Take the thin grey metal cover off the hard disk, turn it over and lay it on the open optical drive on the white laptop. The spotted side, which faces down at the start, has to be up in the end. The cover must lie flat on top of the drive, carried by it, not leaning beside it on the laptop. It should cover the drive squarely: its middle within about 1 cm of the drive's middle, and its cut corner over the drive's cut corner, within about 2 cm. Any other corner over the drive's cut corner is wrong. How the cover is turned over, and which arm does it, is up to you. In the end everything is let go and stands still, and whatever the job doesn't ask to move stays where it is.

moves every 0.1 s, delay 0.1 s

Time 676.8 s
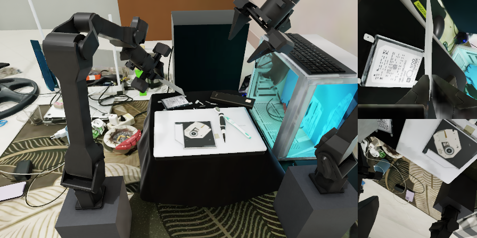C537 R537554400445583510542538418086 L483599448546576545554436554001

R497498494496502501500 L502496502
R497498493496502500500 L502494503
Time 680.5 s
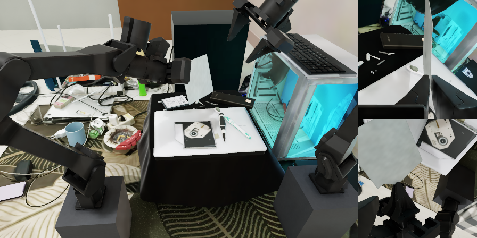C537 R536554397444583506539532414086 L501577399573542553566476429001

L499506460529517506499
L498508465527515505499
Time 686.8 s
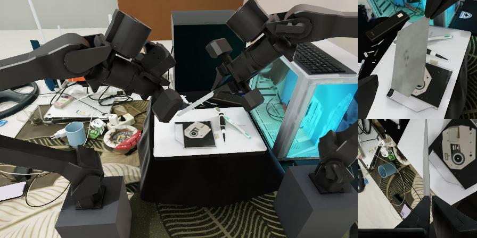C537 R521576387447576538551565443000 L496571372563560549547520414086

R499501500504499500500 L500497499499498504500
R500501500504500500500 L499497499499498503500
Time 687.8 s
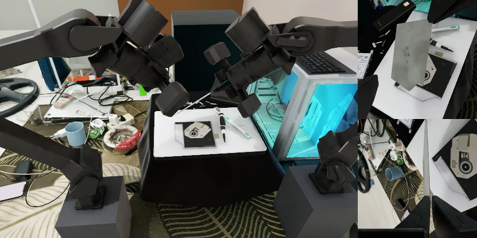C537 R520577387446570546553571453000 L496568371554567551549525416086

hold
hold
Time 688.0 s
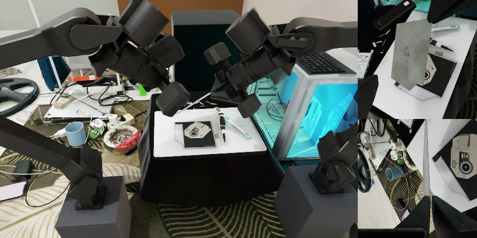C537 R520577387446570547553571454000 L496568371553567551549525416086

R499505499501501501508
R499511497
R499515496501502501500
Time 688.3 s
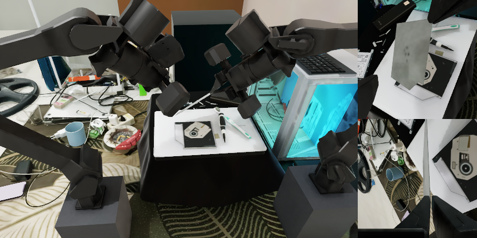C537 R519579386446569548552572454000 L496568371553567551549525416086

R499515496501502502500
R499514496502502502500
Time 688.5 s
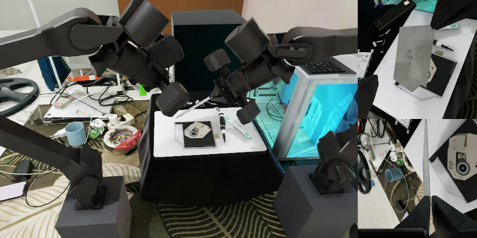C537 R519581386446569549551573454001 L496568371553567551549525416086

R498512497
R499513498
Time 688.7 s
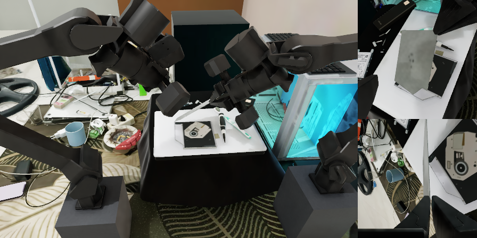C537 R519584385446567550550574455001 L496568371553567551549525416086

R500514499
R503514497
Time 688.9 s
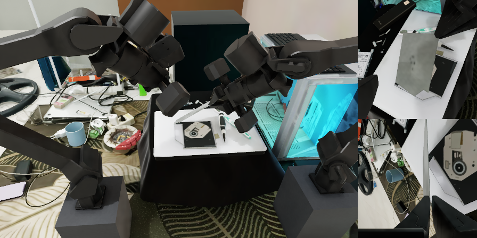C537 R519586385445567550550574455001 L496568371553567551549525416086

R506513495499500499500
R507512494498500499500
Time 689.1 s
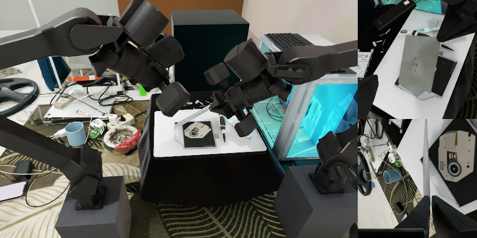C537 R520590384446567550550574455001 L496568371553567551549525416086

R506512494498501498500
R506513494
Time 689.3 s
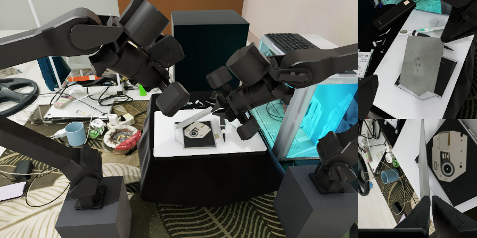C537 R521592383446568550550573453001 L496568371553567551549525416086

R506513493498500498500
R507514494498500498500
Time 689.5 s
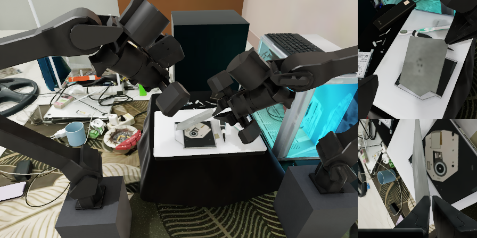C537 R522593382447569549551572453001 L496568371553567551549525416086

R506514495498500498500
R505515495
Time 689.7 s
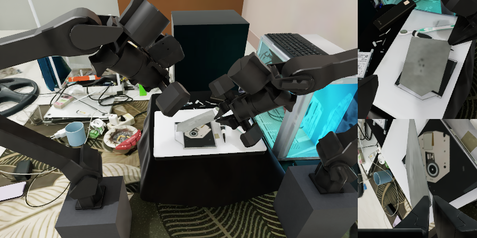C537 R524597380448571548552571452002 L496568371553567551549525416086

R505514495498500498500
R505515495498500498500
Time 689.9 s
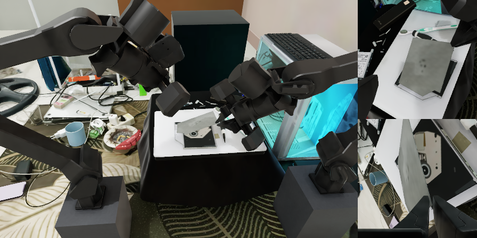C537 R525599379449571548552570451002 L496568371553567551549525416086

R504515495498500498500
R504516496
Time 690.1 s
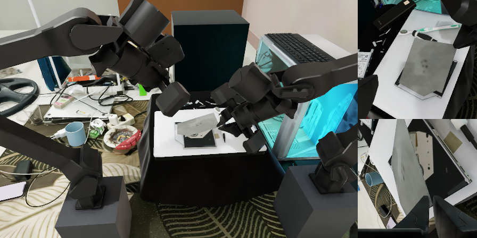C537 R526602379450573547553569450002 L496568371553567551549525416086

R503516498498500498500
R501516499498500498508
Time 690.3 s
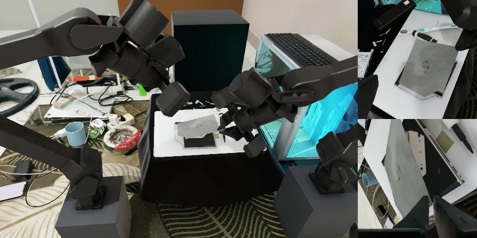C537 R526605378450573547554568450003 L496568371553567551549525416086

R500516500498500498500
R500516500498499498500
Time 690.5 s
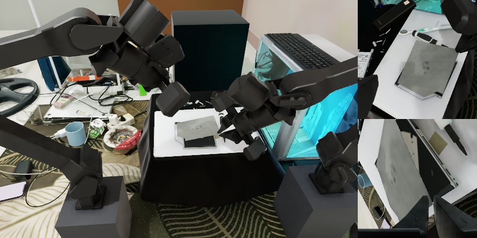C537 R526608378451575545554567449003 L496568371553567551549525416086

R499516500498499498500
R499516501498500498500
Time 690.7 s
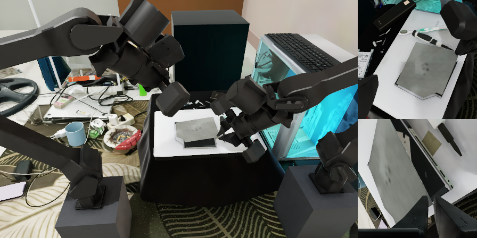C537 R526611378452576544555565448004 L496568371553567551549525416086

R499516502498500498500
R499510500
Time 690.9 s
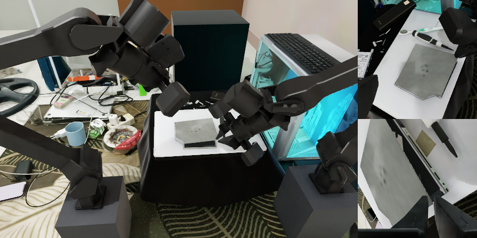C537 R526613379453577544555564447004 L496568371553567551549525416086

R500505499
R500500500500500499515
